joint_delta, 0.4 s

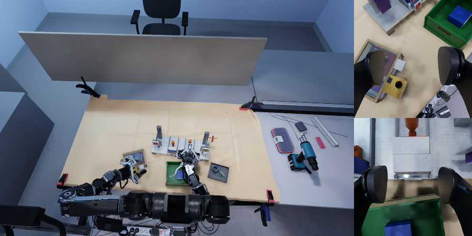R joints 13 -3 -29 101 -11 -35 -73, 370 -59 102, 72 -8 -69, -12 -99 -1, 65. L joints -23 -93 68 118 -57 -9 -8, 243 216 163, 58 -62 -53, -73 -68 0, 69. Camera -143 1 1255, 55 2 -83, 5 -100 1

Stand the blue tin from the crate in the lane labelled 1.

R481604453631613679411501 L500500500500500500500501
